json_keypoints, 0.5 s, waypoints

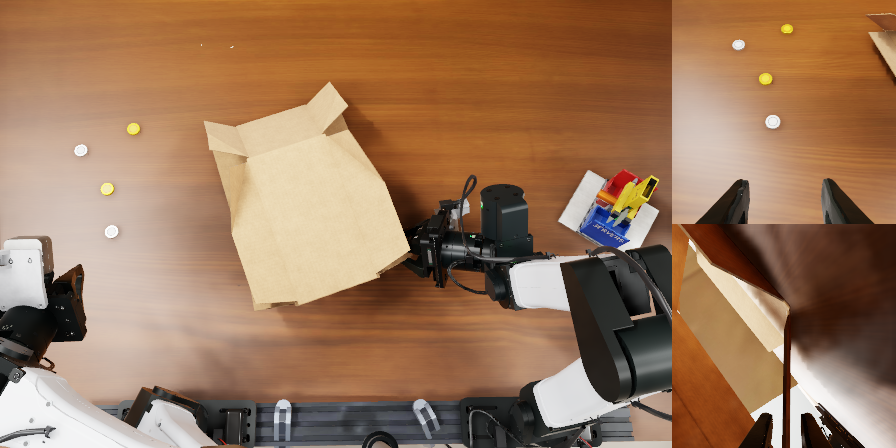R 261 -52 51, 20 90 -38, -61 -19 -77, 16. L 187 379 191, 76 1 -65, 1 -100 0, 36. Camera 29 37 896, 30 -1 -95, -1 -100 0
{"right": {"points": [237.3, -160.1, 96.9, 272.4, -48.5, 64.8, 250.5, -55.3, 37.3]}, "left": {"points": [96.0, 378.0, 269.2, 187.3, 350.9, 191.0, 186.5, 407.1, 190.8]}}

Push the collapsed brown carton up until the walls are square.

{"right": {"points": [237.0, -160.2, 96.4, 267.6, -50.0, 58.7, 255.1, -53.8, 43.0]}, "left": {"points": [96.0, 378.6, 269.3, 187.3, 351.1, 191.2, 186.4, 407.3, 190.6]}}
